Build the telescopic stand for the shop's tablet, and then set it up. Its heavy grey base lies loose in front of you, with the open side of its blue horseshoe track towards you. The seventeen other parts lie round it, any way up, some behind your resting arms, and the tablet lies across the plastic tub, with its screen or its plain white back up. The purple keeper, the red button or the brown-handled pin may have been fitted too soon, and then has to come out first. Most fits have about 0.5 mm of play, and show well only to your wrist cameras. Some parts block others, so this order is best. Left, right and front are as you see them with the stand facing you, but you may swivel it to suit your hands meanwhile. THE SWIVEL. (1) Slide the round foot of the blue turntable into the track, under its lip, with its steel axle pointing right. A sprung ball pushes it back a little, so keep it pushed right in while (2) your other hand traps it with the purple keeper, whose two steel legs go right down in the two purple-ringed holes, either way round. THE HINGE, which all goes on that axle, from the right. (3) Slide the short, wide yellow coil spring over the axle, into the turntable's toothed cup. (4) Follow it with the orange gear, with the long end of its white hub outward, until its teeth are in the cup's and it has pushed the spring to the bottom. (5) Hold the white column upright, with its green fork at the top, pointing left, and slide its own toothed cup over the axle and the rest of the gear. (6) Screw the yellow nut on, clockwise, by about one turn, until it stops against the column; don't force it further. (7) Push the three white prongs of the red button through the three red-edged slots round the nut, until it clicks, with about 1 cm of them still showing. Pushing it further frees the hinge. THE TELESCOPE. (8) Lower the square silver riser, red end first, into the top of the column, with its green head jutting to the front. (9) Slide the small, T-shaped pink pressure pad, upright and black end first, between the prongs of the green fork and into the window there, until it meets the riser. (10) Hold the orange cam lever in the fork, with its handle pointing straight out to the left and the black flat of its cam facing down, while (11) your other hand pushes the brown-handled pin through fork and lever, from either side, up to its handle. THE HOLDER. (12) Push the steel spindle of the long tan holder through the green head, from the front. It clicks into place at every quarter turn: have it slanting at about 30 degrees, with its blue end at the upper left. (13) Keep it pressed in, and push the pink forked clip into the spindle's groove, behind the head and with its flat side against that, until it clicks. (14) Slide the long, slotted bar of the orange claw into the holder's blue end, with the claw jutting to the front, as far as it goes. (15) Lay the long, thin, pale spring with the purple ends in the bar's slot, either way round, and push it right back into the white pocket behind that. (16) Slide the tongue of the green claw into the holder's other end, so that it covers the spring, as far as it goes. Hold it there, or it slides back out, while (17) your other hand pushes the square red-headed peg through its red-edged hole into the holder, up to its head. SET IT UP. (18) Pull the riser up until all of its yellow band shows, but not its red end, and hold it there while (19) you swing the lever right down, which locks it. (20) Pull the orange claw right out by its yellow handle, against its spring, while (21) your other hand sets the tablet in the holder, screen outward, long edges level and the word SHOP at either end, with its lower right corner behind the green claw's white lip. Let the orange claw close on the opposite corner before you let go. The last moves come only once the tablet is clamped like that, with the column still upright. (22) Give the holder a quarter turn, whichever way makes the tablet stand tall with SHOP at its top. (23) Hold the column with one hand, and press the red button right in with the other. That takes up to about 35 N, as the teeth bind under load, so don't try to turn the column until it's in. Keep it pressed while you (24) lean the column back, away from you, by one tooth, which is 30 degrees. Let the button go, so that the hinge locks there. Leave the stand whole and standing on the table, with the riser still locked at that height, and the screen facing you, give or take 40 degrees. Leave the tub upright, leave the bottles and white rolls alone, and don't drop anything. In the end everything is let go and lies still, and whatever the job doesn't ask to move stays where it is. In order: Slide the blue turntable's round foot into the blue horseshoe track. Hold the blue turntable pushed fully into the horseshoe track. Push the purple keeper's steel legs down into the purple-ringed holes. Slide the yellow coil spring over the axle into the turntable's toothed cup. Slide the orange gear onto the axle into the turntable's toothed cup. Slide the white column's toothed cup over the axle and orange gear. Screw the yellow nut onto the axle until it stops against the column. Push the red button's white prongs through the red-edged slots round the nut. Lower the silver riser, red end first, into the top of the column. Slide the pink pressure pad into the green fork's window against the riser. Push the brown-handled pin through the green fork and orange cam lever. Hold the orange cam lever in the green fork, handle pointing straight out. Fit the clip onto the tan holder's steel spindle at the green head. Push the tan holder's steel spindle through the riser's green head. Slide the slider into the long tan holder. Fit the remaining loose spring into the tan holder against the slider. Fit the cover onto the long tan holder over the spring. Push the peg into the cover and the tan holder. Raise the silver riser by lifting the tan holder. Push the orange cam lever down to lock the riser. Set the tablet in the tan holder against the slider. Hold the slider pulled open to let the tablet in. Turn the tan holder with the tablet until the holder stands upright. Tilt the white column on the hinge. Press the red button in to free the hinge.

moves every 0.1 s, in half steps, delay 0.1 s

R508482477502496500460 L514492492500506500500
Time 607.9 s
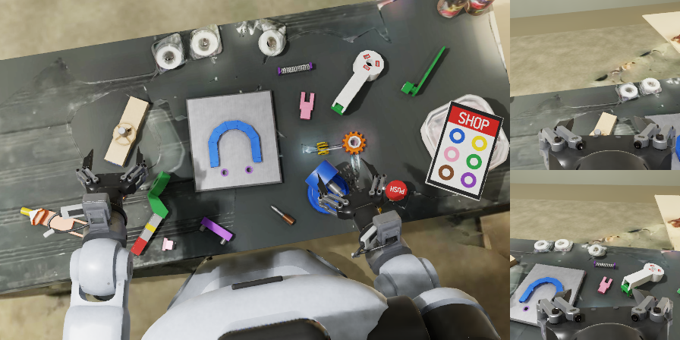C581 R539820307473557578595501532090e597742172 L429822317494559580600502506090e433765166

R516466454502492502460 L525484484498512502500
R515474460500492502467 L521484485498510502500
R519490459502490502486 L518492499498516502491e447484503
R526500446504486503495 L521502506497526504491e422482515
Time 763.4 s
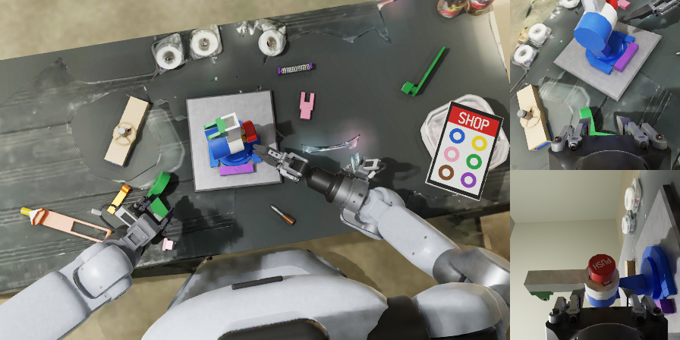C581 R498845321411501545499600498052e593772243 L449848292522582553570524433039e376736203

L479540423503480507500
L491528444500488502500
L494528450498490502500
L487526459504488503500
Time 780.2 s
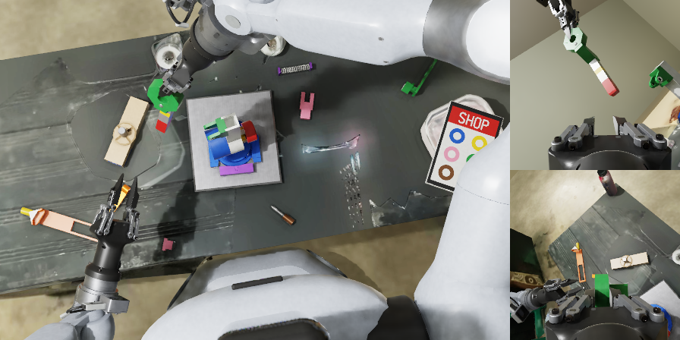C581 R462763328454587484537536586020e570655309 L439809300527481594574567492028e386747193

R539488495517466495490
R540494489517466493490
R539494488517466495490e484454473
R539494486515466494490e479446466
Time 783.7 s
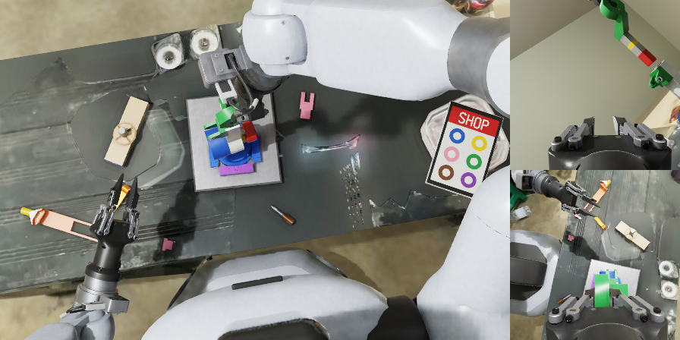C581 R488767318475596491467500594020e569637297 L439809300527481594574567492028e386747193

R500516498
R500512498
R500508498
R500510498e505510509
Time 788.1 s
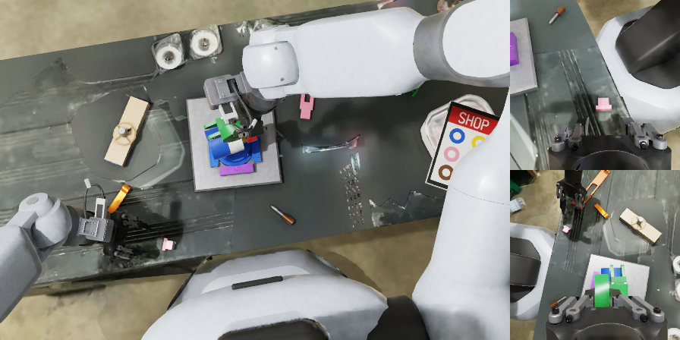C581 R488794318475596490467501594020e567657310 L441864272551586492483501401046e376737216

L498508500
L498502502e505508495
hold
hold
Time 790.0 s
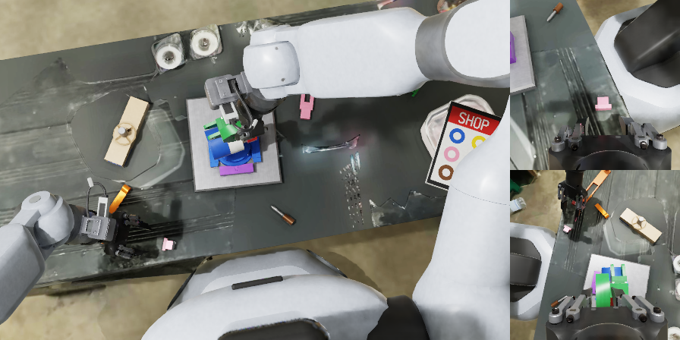C581 R489793318476596490467501594029e568656310 L441865272550586491482500402046e377739216

R510460504
R506476503
R502492502
hold
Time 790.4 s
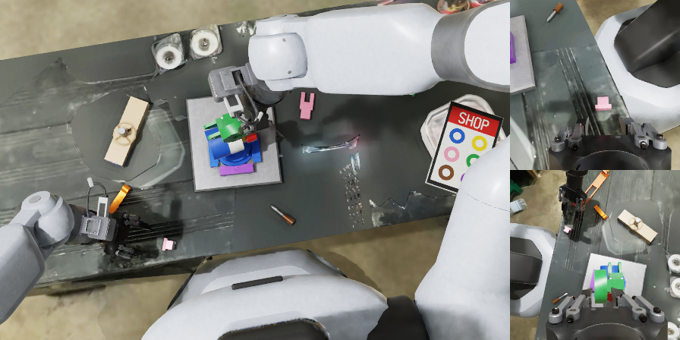C581 R490787319475596491467501594029e570652307 L441865272550586491482500402046e378739216

hold
L513516498
L523528496500498500500
L524530492
L514526490
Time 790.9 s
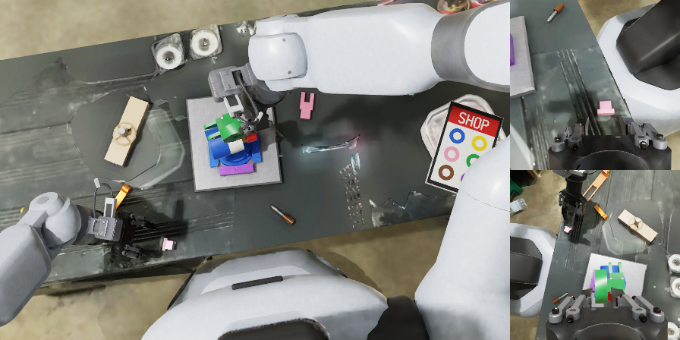C581 R490787319476597491467501594029e570652307 L445868272550586491483500401046e379742217

L509522493
L507520495
L503514494
L503514496
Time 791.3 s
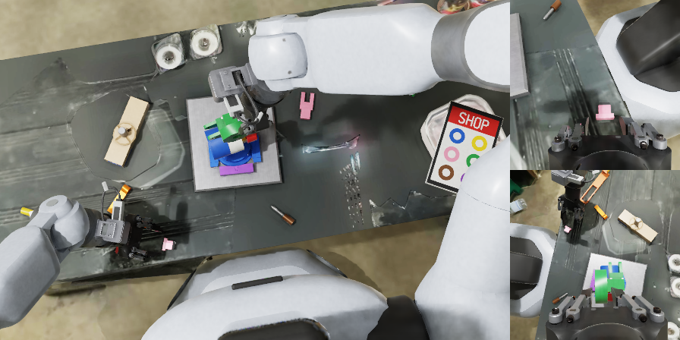C581 R490787319476597491467501594029e570652307 L447871271550586491483500401046e381744217

L505514497
L505516495
L505516495
L501512496
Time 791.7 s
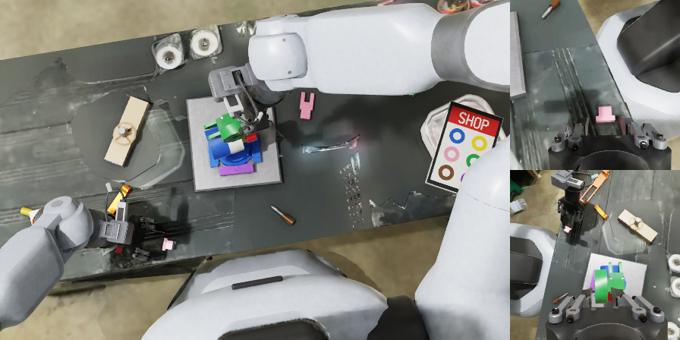C581 R490787319476596491467501594029e570652307 L448874271550586492483500401046e382746218

L501506496500498500460
L496504497500498500460
L496502497498500500466
L496502497500500500474
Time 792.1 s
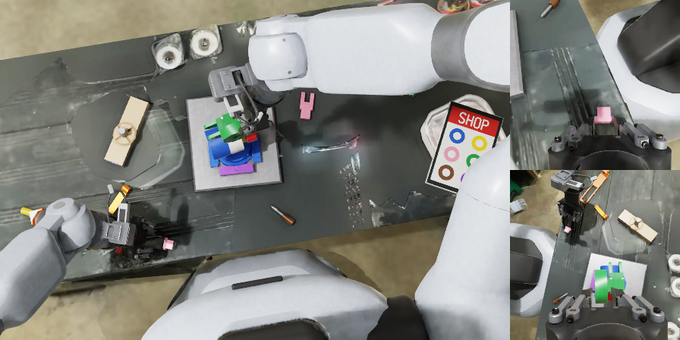C581 R490787319476596491467501594029e570652307 L449875270551586491484500401027e383746218

L496502499500500502474
L498502500500500502474
hold
hold
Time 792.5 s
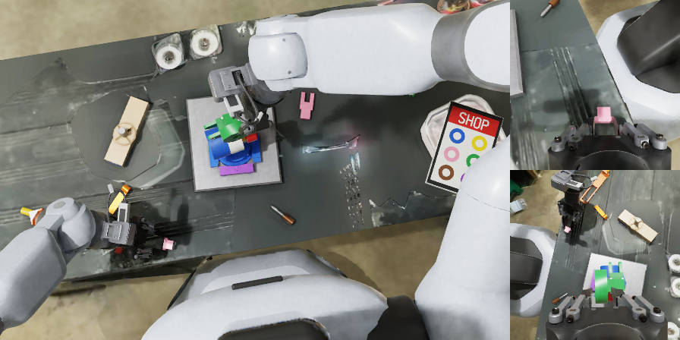C581 R490787319476596491467501594029e570652307 L449875270550586492484500401027e382745217

hold
L496502499
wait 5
L498474498504498501490
L500448498508496501490
L512452500520496501490
L528470505532494501490
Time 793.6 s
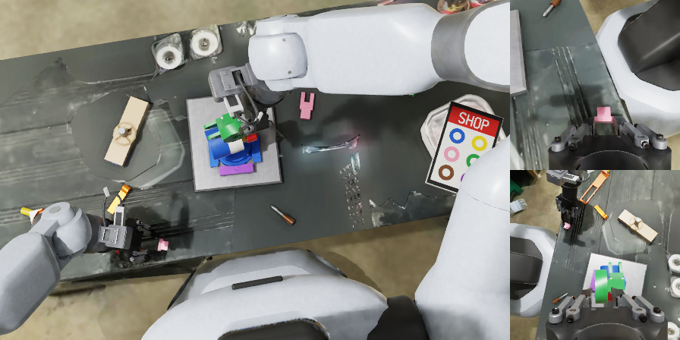C581 R490787319476596491467501594029e570652307 L446870271548588497486504401027e379742214

L530476501536492502490
L529472507536492502490
L531462521536492500490
L529458531536492500490
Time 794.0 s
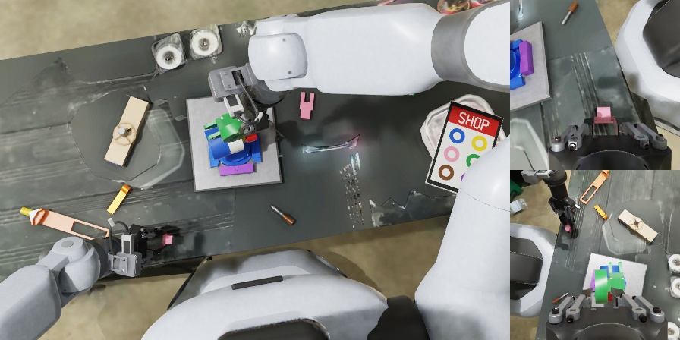C581 R490787319476596491467501594029e570652307 L450865275543586527492533406027e376736206

L525454543536492500490
L524452547537492498490
L521448552539492499490
L517450554538492500490
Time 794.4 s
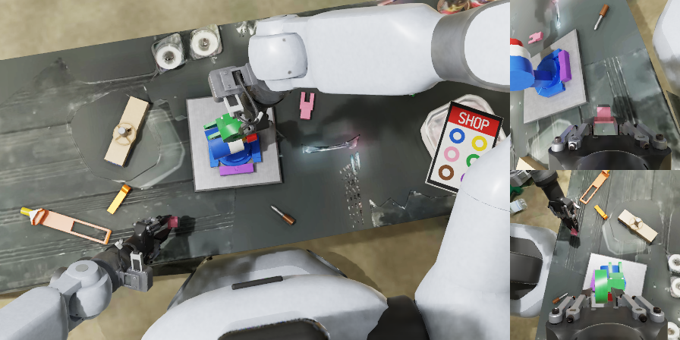C581 R490787319476596491467501594029e570652307 L452857284540577549496555417027e376736202

L519448558537492498490
L516446560537490498490
L510446561538490500490
L506448558536490500490
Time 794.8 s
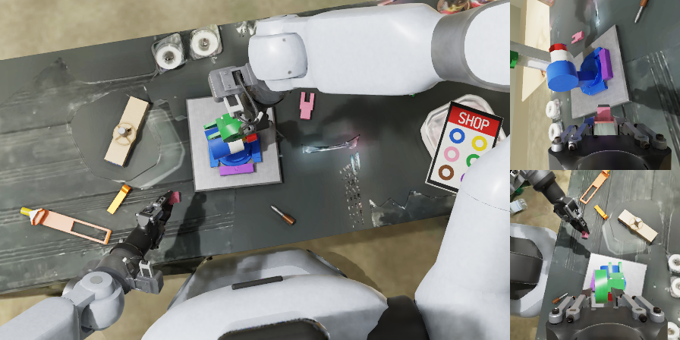C581 R490787319476596491467501594029e570652307 L455847296535560571500577436027e379739199

L503446555536488500490
L503444555538488502490e531538483
L506444548536490502490e534540481
L502442545536488502490
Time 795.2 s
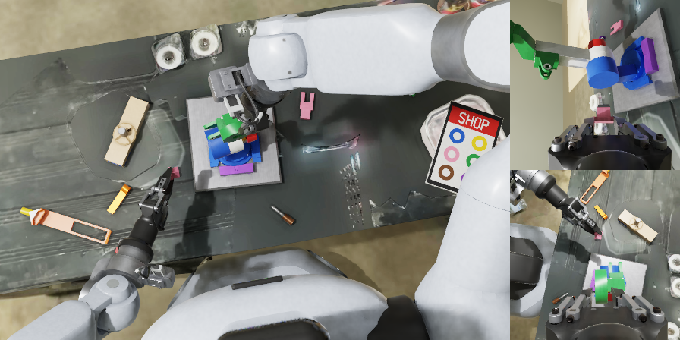C581 R490787319476596491467501594029e570652307 L456834309528536589502593462027e385747197

L501440541538488502490
L504440533538490502490
L509446528534490504490
L516448525532492503490
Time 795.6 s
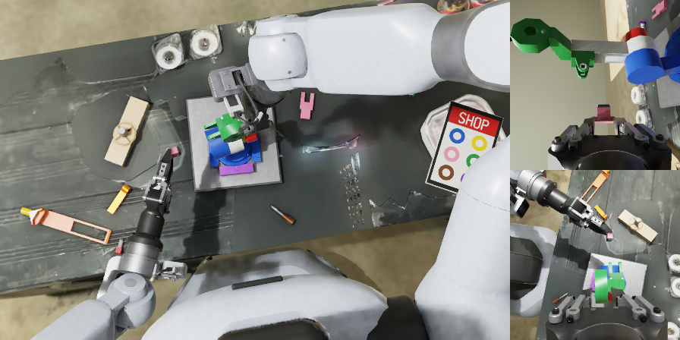C581 R490787319476596491467501594029e570652307 L456821316520511597500599489028e392754195

L521468518518496501490
L518490511506498499490e529522487
L517494509e525518484
L513496506
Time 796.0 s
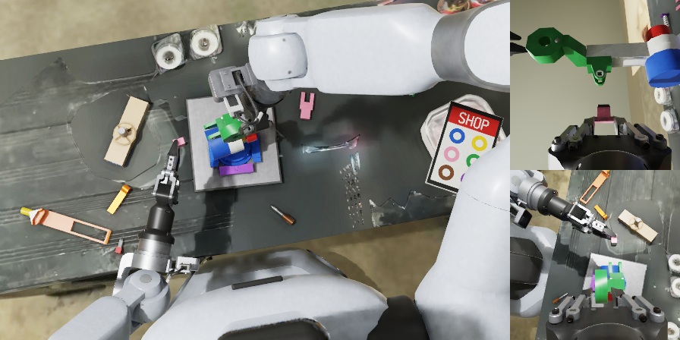C581 R490787319476596491467501594029e570652307 L460817318519503598499600498028e397759195

L511496508
L513494508502498498490
L515492509e522514492
L511496506e520510487
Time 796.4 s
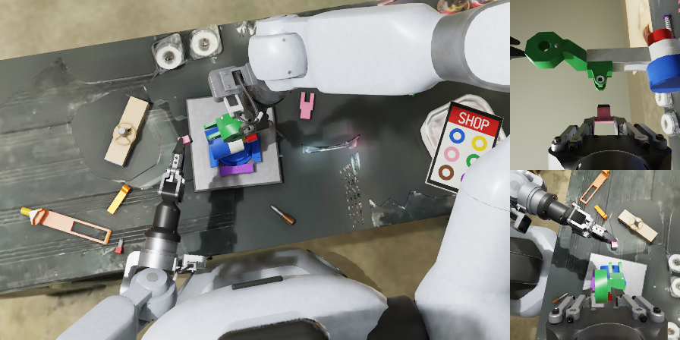C581 R490787319476596491467501594029e570652307 L464817319518502598499600498028e400761194

L501498504
hold
L502496502
L502496500
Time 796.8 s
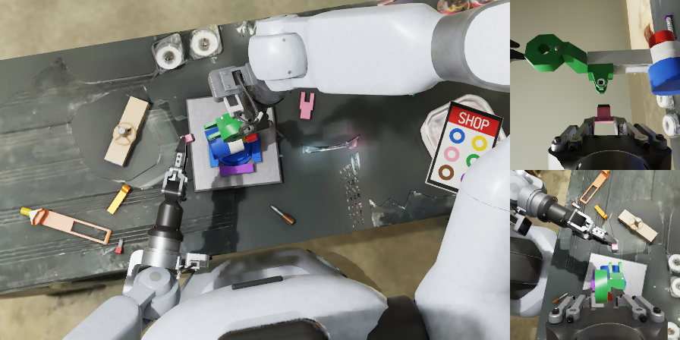C581 R490787319476596491467501594029e570652307 L464817319518502598500600498028e402762193

hold
L502496500
L502496502
L502496502
L502496502
L500496502
L500496502
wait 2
L511498504
L521498508500502498490
L529498509
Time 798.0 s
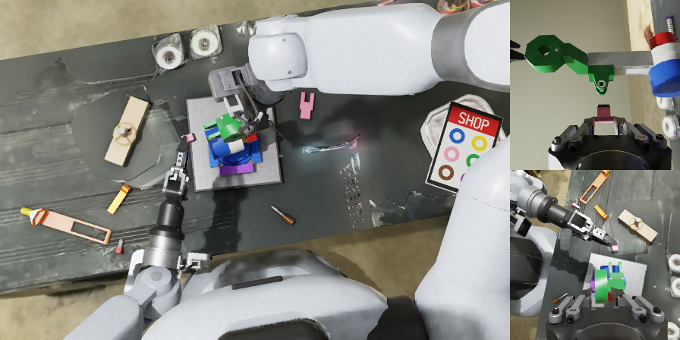C581 R490787319476596491467501594029e570652307 L466817320518501598501600498028e403763193

L527500509
L527502509e526514492
L527502509e528516489
L521502508
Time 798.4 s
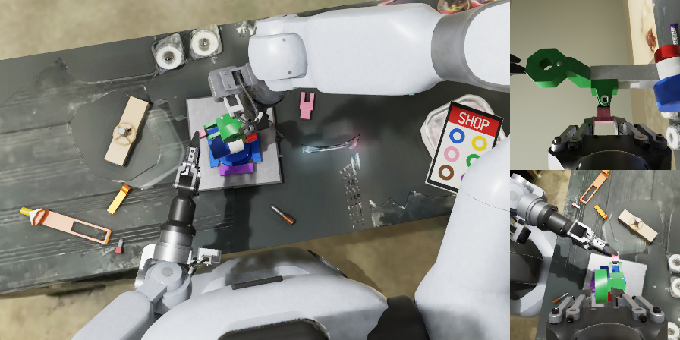C581 R490787319476596491467501594029e570652307 L471816322519501598501600499028e407766193

L521504508
L517502507
L513502504
L510502502e519506485
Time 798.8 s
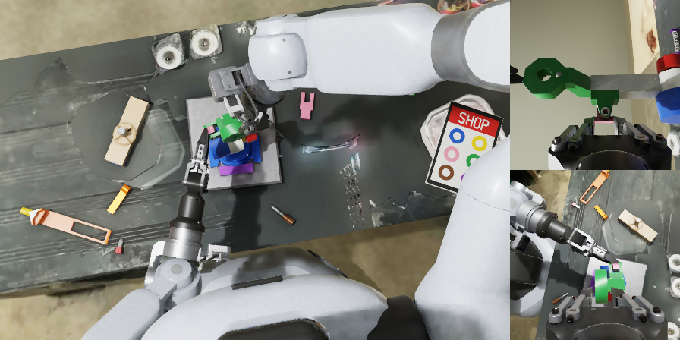C581 R490787319476596491467501594029e570652307 L475816323518501598501600499028e410767193

L508502501e521506481
L506504501
L508502503
L511502504
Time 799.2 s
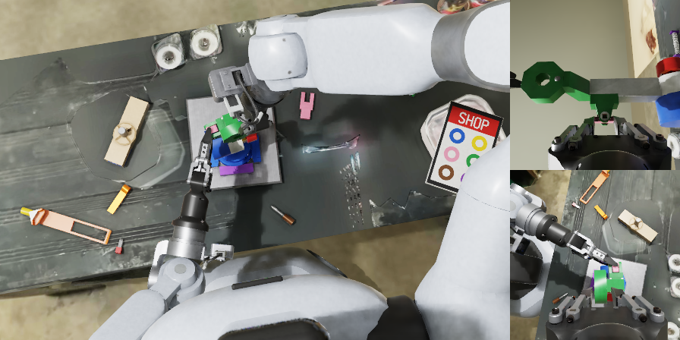C581 R490787319476596491467501594029e570652307 L476817324518502598501600498028e413769191

L513500504e520508491
L515500505e524508488
L511500506
L506500503
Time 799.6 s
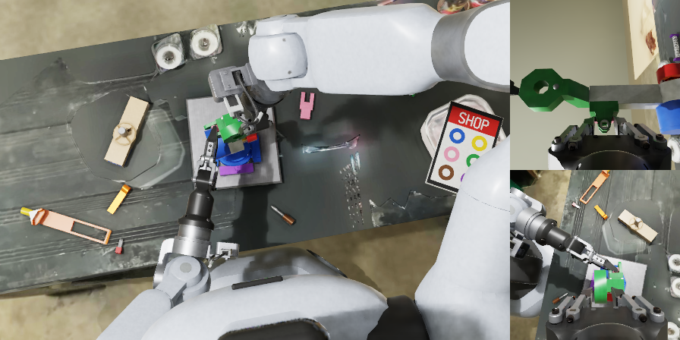C581 R490787319476596491467501594029e571652307 L479817325518502598501600498028e416770191

hold
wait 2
R512484492500504502500 L502500500500502500514
R525468486501508504500 L502500500500502500512
R538484470503514509500 L496500477500502500510
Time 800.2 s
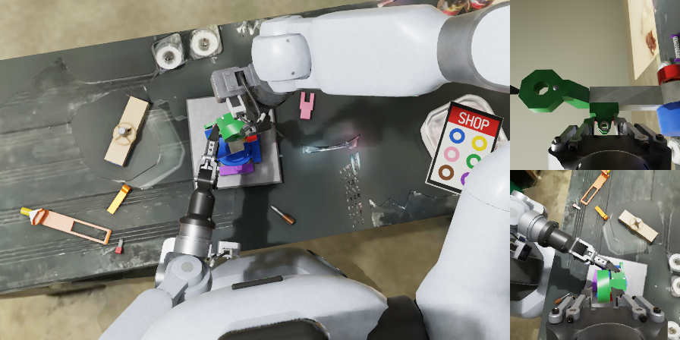C581 R492784318474596491470500595029e575651305 L479816325519501598501600498036e417770189

R547508451500518510500 L492500452
R536516453497512504500e535496484 L495504459e505488458
R531520459499510504500e529498487 L488502463496498497500e507486457
R535526459503514509500 L478498460495496495500
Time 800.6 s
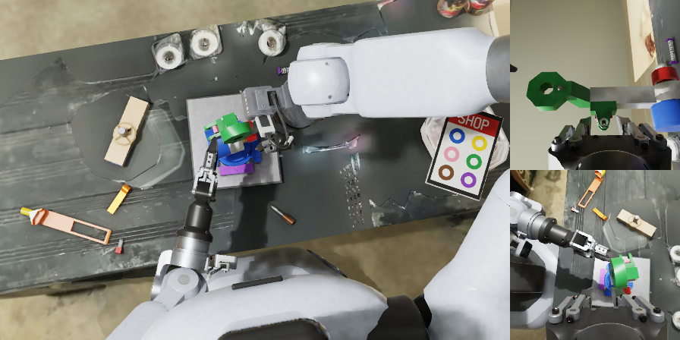C581 R498785311468595495479498598029e585651302 L478817318520502598501600498038e416768185

R546536443500518510500 L478498452495498495500
R540544444498518510500 L468494462492498488500
R535552449498518510500 L456492470487498484500
R534558453501518508500 L452488473485498483500
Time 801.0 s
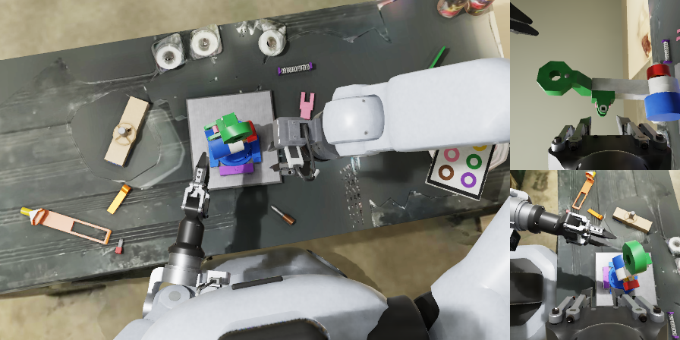C581 R506794303460592503494494600029e596658299 L472816310518507598509599491038e412762177

R522536465499512504500 L472490483491498490500e482474475
R520540467497512506500 L472488485490498490500e484474475
R520552475500516510500 L461490481485498483500
R531568459499518508500 L449486479485496481500
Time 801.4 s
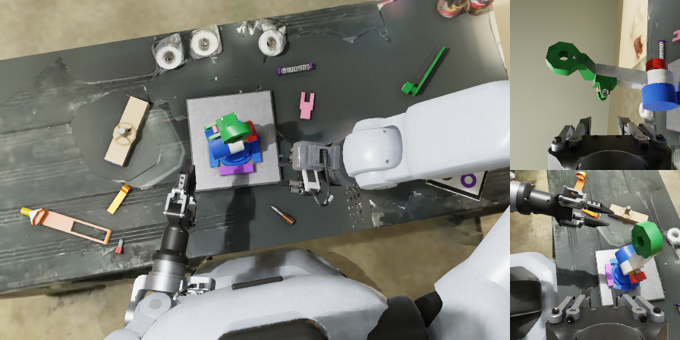C581 R511803297455589508505493600029e603667300 L464814306517515597519596482038e407756172

R519542473499512504500 L470490487491498490500
R517542474497512506500e523552498 L472494487491498490500
R518554481500516510500e529570495 L460500483487498484500
R527570470501520508500 L451500479485498483500
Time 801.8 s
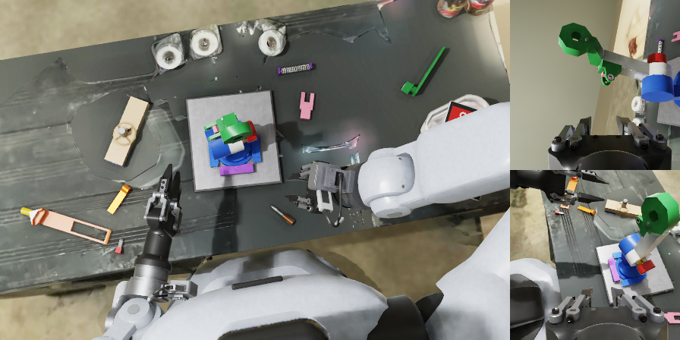C581 R513811293452587512513493599029e607677300 L458814303517520596528593476038e402750169

R520546479499512504500 L469496489491498490500
R516546478499510506500 L472504487490498490500
R517558485503516509500 L465516482485498483500
R527574472499520508500 L452518482485498483500
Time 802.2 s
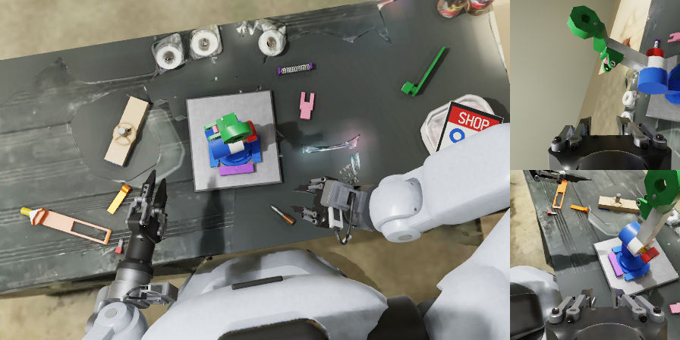C581 R517823289448583520526493596029e610691299 L449815300518528594539586467038e396743168

R517548483499512504500 L469510489491498490500
R515546486501512504500e510556488 L473516489490498490500
R512556488503516509500e511572482 L468528484485498483500
R524574476501518508500 L458532483485498483500
